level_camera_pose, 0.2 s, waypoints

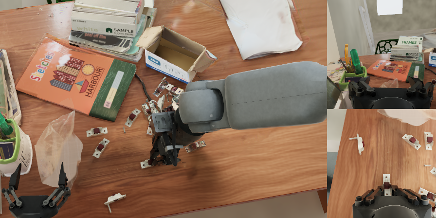R -26 991 306, -34 94 -8, -25 -1 97, 15. L -263 860 257, -4 27 96, 100 4 4, 89. Camera 1006, 0 91 41, 100 0 0
R493748327466594492475499597015 L434715314496527596600504504089

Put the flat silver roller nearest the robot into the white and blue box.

R493747326467594491474500597000
